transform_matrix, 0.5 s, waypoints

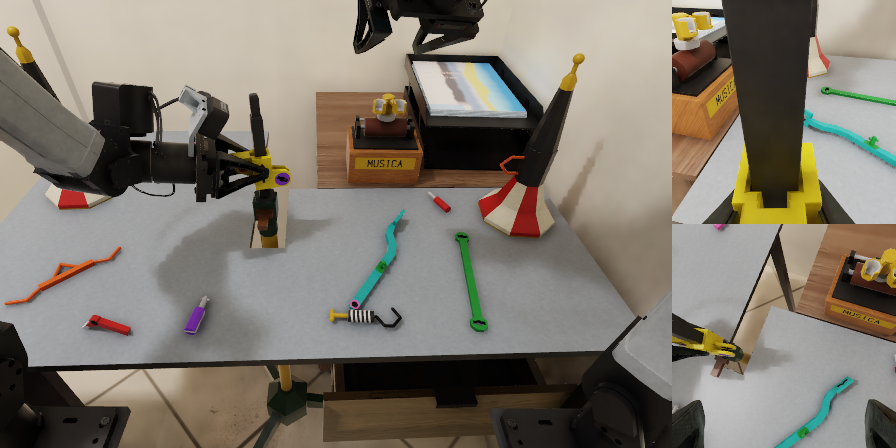R 322 -85 317, 54 35 -77, 39 -91 -13, 78. L 343 90 129, 26 -94 -20, -96 -27 1, 29. Camera -166 -14 465, 75 -2 -66, -1 -100 3
right matrix: 0.743 0.393 0.542 0.322 0.228 -0.910 0.347 -0.085 0.629 -0.134 -0.765 0.317; gripper: 0.078
left matrix: 0.062 -0.963 0.261 0.343 -0.195 -0.268 -0.944 0.090 0.979 0.007 -0.204 0.129; gripper: 0.029

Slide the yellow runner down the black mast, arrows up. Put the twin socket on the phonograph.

right matrix: 0.744 0.391 0.542 0.322 0.227 -0.911 0.345 -0.085 0.629 -0.134 -0.766 0.317; gripper: 0.079
left matrix: 0.082 -0.960 0.267 0.343 -0.202 -0.279 -0.939 0.091 0.976 0.023 -0.216 0.105; gripper: 0.000
